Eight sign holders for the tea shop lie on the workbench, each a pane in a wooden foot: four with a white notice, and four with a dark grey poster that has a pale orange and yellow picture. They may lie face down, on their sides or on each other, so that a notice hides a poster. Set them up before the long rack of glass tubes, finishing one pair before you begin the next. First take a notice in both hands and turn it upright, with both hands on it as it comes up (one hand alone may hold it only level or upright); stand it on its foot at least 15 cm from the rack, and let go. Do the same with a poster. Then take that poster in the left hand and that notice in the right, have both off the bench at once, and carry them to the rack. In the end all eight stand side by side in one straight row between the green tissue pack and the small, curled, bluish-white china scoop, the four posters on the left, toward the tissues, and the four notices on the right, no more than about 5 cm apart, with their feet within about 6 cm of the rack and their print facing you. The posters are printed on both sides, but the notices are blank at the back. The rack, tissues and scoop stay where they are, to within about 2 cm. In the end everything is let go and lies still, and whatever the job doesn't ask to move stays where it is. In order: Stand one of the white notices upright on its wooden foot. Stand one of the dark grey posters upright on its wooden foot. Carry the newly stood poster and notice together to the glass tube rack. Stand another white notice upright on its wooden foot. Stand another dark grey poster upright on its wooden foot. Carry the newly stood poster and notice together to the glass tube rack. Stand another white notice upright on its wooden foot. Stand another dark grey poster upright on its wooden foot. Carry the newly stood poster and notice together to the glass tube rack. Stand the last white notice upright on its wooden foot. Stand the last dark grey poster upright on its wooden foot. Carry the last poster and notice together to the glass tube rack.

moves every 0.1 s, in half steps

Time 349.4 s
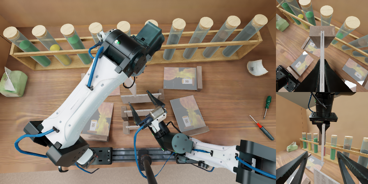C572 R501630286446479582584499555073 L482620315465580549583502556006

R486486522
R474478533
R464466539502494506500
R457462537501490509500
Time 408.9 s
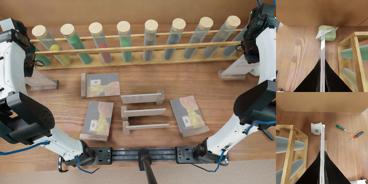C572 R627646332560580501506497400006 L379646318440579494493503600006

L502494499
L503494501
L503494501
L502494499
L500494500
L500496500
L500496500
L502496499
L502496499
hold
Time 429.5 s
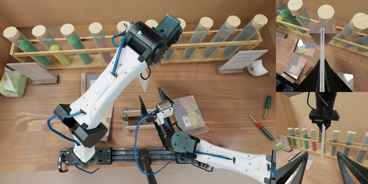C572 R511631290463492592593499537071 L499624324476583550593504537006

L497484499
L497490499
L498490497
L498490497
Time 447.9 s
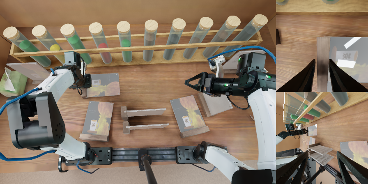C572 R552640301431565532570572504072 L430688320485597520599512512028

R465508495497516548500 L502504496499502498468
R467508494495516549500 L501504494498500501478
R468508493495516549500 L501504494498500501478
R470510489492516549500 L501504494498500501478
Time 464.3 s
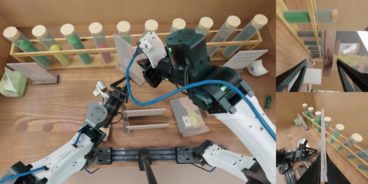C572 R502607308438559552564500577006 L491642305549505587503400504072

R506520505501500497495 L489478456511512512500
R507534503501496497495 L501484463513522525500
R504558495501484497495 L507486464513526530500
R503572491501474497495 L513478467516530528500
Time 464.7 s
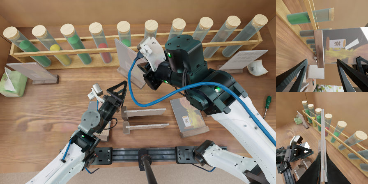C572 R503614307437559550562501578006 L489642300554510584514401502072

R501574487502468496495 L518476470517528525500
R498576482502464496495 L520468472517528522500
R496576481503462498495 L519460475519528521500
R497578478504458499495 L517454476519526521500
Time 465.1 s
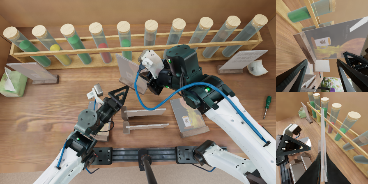C572 R503628306431561539551502586006 L489643296561516578526403500072

R495552482504468499495 L516456481517522515500
R494552480504466499495 L516456481519522514500
R490560482506462501495 L514456481519522516500
R495578482502460499495 L513460477516524520500
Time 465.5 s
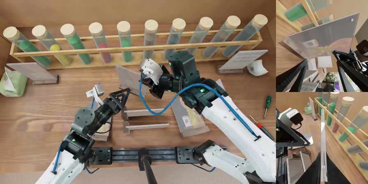C572 R504636303426560530537500593006 L490642294565520573534406495072

R493592478499454498495 L515454475520528522500
R489598476498450497495 L514452474521530524500
R488582479499456498495 L515454475521528520500
R481570476500452500495 L515454475522530521500
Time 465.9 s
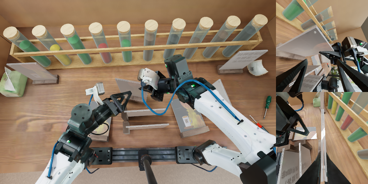C572 R503650300424563514519501598006 L490641291570527566545411490072

R479560476501448502495 L515456475521532524500
R482554481499458503495 L515456475522536529500
R486542490502470506495 L516458477522538529500
R487518499506482508495 L515460480522540529500
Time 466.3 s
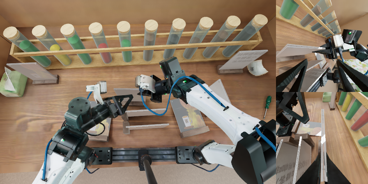C572 R501658298423564502503501600006 L490639288573538557556419482072

R492516498502488506495 L514462481522540529500
R497518492495490503495 L514462485523540530500
R499520491492492503495 L514464488525542529500
R499518491492492503495 L512464492524542527500
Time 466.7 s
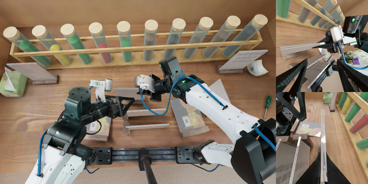C572 R501658299422563502501498600006 L491639286574550545565430471072

R499518491492494503495 L510466493524542527500
R499518491492494503535 L511466495524542525500
R499518491492494503535 L511468498524542525500
R500518493494496502522 L510470500524542525500
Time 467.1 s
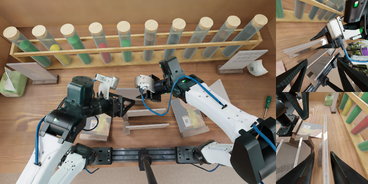C572 R500658298421561499498500600039 L491639285572562532569441459072

R503520498 L509470503521542524500
R512510499497500495532 L509472503521542524500
R517500500499500496532 L509472506523542523500
R538478503501500497516 L507476510523540523500
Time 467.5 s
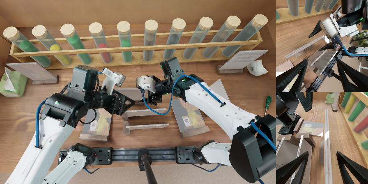C572 R503661297422562496498504600071 L491638286567571520569451446072

R554456504 L507480510523538523500
R550440512509500503500 L507482507520532518500
R547420516518508505500 L507482507518532519500
R554418512514520500500 L506484508516534520500
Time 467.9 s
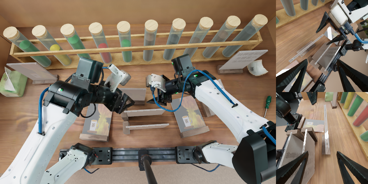C572 R512656296423563496502509600071 L491638287561578513565460435072

R546430507512520497500 L507484510516530516500
R551436507507528493500 L507486510517530518500
R562444506499538488500 L507486510515534521500
R551452511500534490500 L507486510514528517500
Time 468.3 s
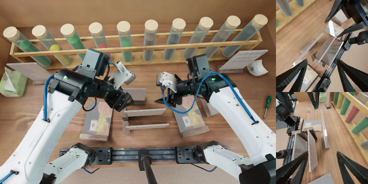C572 R521649295424565506515509598071 L491638289554584507560468427072

R554452509499538488500 L506488513514530517500
R567456505494542485500 L504488509514532520500
R556460508498536487500 L507486510513528515500
R562458509501538487500 L505490511513530515500
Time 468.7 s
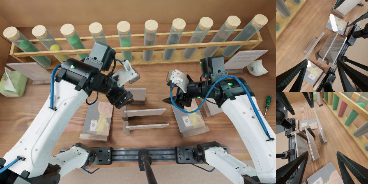C572 R530645294429569515532512594071 L491639290546589503554475419072

R573464504497542485500 L505490511512532518500
R564468505500536486500 L507488510512528514500
R567466505501536484500 L505490511511530516500
R578472500499540484500 L504488509511530519500
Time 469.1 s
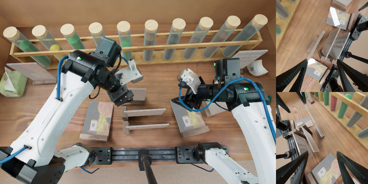C572 R540642293436574523549515586071 L491639292537593500546481413072

R569474501501534484500 L507490510511528516500
R572474502503534483500 L505492511511528516500
R580478496502538482500 L503492512511530519500
R573480496502534482500 L505490511510528515500
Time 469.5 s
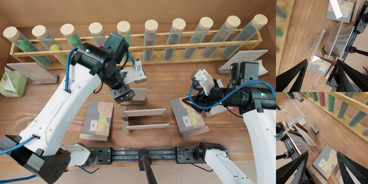C572 R551641291446578532564514575071 L491639294528596498537487408072

R577480496502534482500 L503492512510530518500
R585482493499538481500 L502492511510530518500
R576484494502534482500 L505492511509528516500
R579484492504532481500 L504492509510528518500
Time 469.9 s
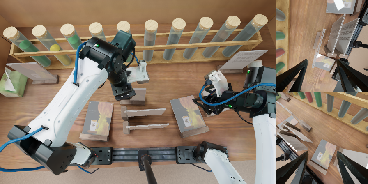C572 R562641290456581538578513561071 L491640296518598497527492404072

R586486487501534480500 L503492512511530519500
R578486490501530480500 L505492511509528516500
R580486489501530480500 L503494512510530518500
R581486488500532478500 L502494511508530519500
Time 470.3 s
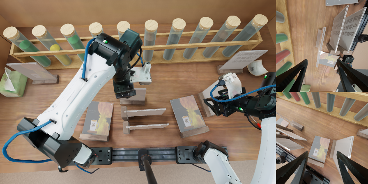C572 R574642289467584543588511546071 L490640297508600497516496401072

R577486486498530479500 L504492509507528517500
R569486487499526481500 L503496508506522513500
R560486488499522484500 L505498507506516508500
R554488490499518484500 L504498502506514505500
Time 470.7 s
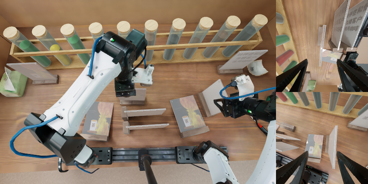C572 R584642287477586546594508532072 L490641299501600498508498400072

R546486493497514485500 L507498500505512504500
R540488494498512487500 L506498498502512503500
R535488495498512487500 L506500498501510502500
R528488495499510488500 L508500497501510502500
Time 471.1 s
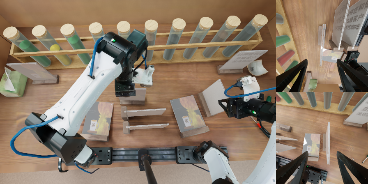C572 R588642286481587546596506527072 L490641299500600499506499400072

R526492499499508488500 L508500497501508502500
R524496503499508488500 L508502497501508502500
R524500503498508489500 L508504497500506500500
R520502501497508492500 L508504497500506500500
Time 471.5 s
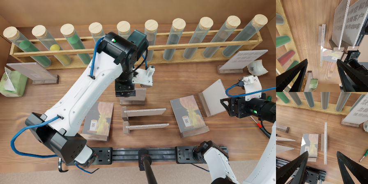C572 R590643287484587548597504526072 L490641299499600499505499400072

R516502499495508493500 L508504497
R512502497495508493500 L505504497
R511500495495506493500 L505504497
R508500494497506495500 L505504497
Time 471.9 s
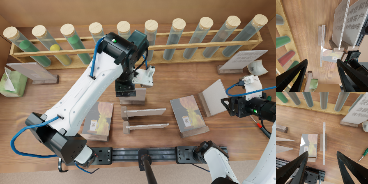C572 R591643287485587548597503525072 L490641299499600499504499400072

R508500494497506495500 L505502497
R508500494497506495500
R507500495497506495500
R505498497
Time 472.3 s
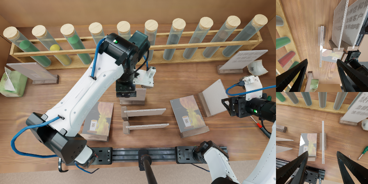C572 R592643287487588546597502523072 L491641298499600499503499400072

hold
hold
R498496501
hold
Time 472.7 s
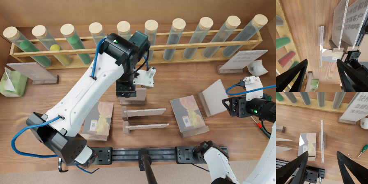C572 R592643286489588546598501521072 L491642298499600499503499400072

hold
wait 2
R498502504 L501504502
R499506506 L501508502
R495522513501498502500 L507524503502504499500
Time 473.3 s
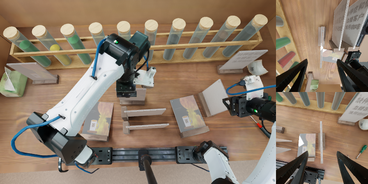C572 R593643287490587548598499521072 L491643299500600500503500400072

R491538518 L509538503501506497500
R485556520499496506500 L510550500501508497500
R484562523497498507500 L509554499502508496500
R483562521497498507500 L505548497501506497500
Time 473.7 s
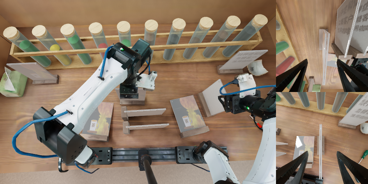C572 R592649292490586551597497524072 L493653300500600501499501400072

R484558519496500508500 L501536494
R487548509493500507500 L501520494
R489538505493500507500 L501512494
R494528502493500505500 L502502496
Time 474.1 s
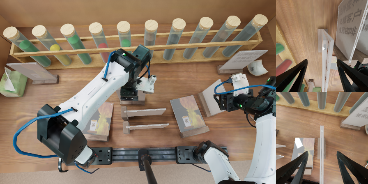C572 R590654295488585551597499524072 L493659300500600500498500400072

R494522499493500505500 L502496496
R495520496493500505500 L502492499
R495518496495500503500 L502490499
R495518496495500503460 L502488499502500496460
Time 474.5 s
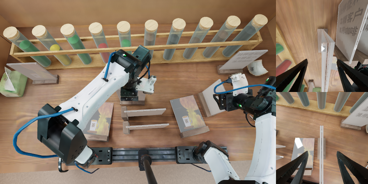C572 R590655295488585551597499524062 L493660300500600500498500400061

R495516496495500503460 L502488499502500496460
R495512496495500503460 L502490499502500496460
R496508498497500502467 L502490499502500496468
R499504498498500501479 L502490499502500496480
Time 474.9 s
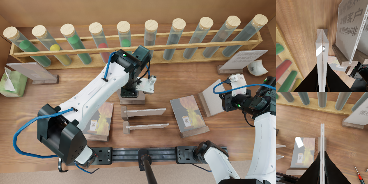C572 R590657295487586549597501524006 L493660300500600500498500400006

R499504498498500501495 L502490499502500496495
R499504498498500501495 L502490499502500496495
R499504498498500501495 L502490499502500496495
R499500498 L503490501
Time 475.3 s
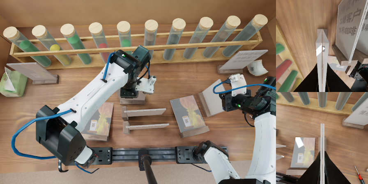C572 R590657295487586549597501524006 L493659299501600501498501400006

R499494498 L503490501
R499476498 L503488501
R500458500 L501482502
R505430511502508499495 L502466503
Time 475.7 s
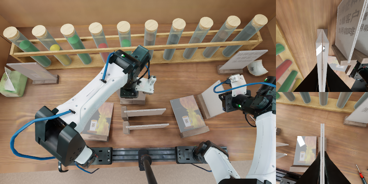C572 R589656293485588545597504523006 L493658299501600500498500400006

R512408528507518495495 L503452505
R520406547512532492495 L498444526
R523418555513544494495 L488444542
R523442552508552497495 L474454561502498499495
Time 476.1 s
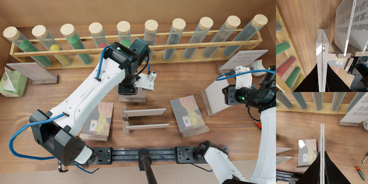C572 R589648298493589545599503511006 L492649301503600502498502400006

R526450552508558497495 L461472578
R524454539509544496495 L473496560
R527452540511546495495 L462502550496498505495
R528452544513548494495 L445498547496498505495
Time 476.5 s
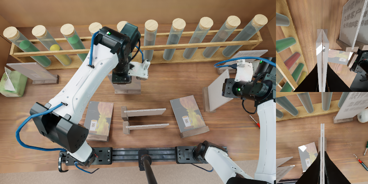C572 R591648303503590543599502489006 L486646310502600501500501400006

R523452540514538493495 L455498541
R524452539513542494495 L444502538
R524452542513548494495 L435504532
R522452539514538493495 L448504526
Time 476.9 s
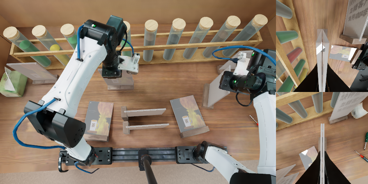C572 R591648307511591540596501471006 L477645314502600502502502400006

R523454537514542493495 L439504525498500504495
R524452542514548493495 L431506523
R522452539516538491495 L445506518
R522454536514542493495 L433508515495500503495
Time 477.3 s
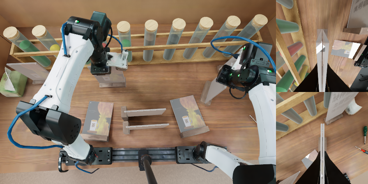C572 R592648311519591537589500455006 L467644317502600502503502400006

R522454539516548491495 L426508512495500503495
R519454535516538491495 L441508509
R520458532514542493495 L433508505495500503495
R521456534513548491495 L426510502495502503495
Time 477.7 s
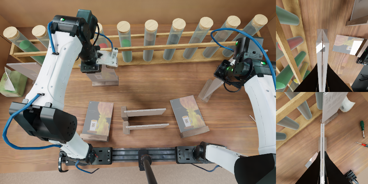C572 R592648314527591532580498439006 L458645319502600502504502400006

R520456532514538493495 L441510499495502503495
R519458535516542491495 L433510498495502503495
R519458535515548490495 L427508499
R518458534515538490495 L440506497
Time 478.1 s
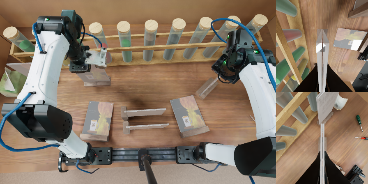C572 R592649318533591525567496426006 L447645319502600501504501400006

R518460534515542490495 L431508499495500503495
R520460532515548490495 L424508499
R518458534516538489495 L440508500
R517462535518542490495 L431510501
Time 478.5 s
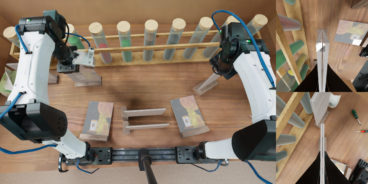C572 R592649321538591518552494415006 L437645319502600501505501400006

R518460534515546490495 L426510505495502503495
R518460534516538489495 L440510505
R517464535516536489495 L438512506
R518462529516534489495 L441512506
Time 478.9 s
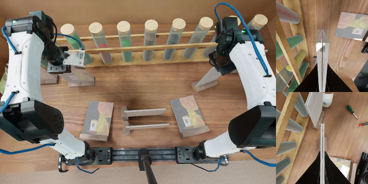C572 R592650324542590510536494407006 L428646319501600502505502400006

R516462530515534487495 L441512509495500503495
R515464526514528488495 L450510505
R515464526514526488495 L459510504
R517464525515524490495 L463510503
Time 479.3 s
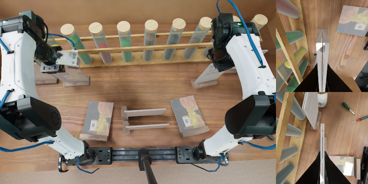C572 R592650326544590504523493403006 L422646320501600502505502400006

R517464525514522488495 L462510504
R516466523514520488495 L463512503494500502495
R516466523512518489495 L466512504495500503495
R514466520512514489495 L473510504495500503495
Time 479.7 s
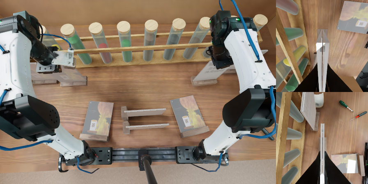C572 R592650328544590500514494401006 L419646320501600502505502400006

R515466519512514489495 L472510505495498503495
R515466519512514489495 L470510506495498503495
R515466519511512488495 L471510503494498502495
R514468517511508488495 L475512503494498502495
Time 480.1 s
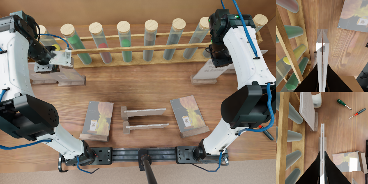C572 R592650329545589498508494400006 L417646320501600502505502400006

R515466514509504489495 L482510502494498502495
R516466513509502489495 L485510503494498502495
R516466513509502489495 L485510503494498502495
R516466513509500489495 L485512503494498502495
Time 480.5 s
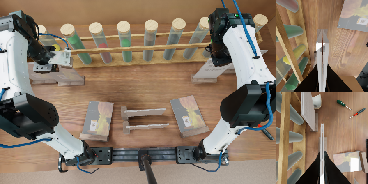C572 R592649330546589499506496400006 L416646320501600501505501400006

R514472510509500492495 L487510502495498503495
R509482503505500494495 L490504500
R506488501 L494500499
R504490502
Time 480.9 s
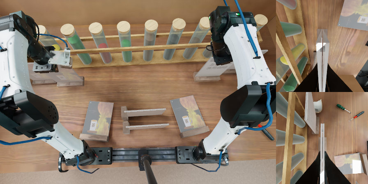C572 R593647330549587500506497400006 L415647320500600500506500400006

R503490501
R500492500
R500492500
R501494497
R500494500
R501494497
R501494497
R501494497
R501496497
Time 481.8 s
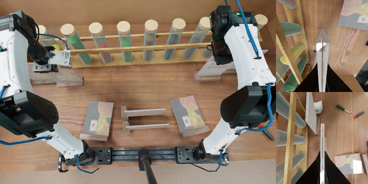C572 R593646330549587501506498400006 L415647320500600500506500400006

hold
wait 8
R505504507 L500502507
R510506515 L497504514
R511514531500500500495 L492514530
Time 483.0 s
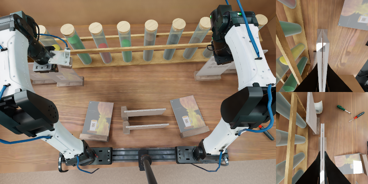C572 R593645331549587502507499400006 L414648321500600499506499400006

R514524546503500501495 L488520542503500501495
R514530539 L491514533
R510542532 L493516529
R508540529497502499495 L492514530506500501495
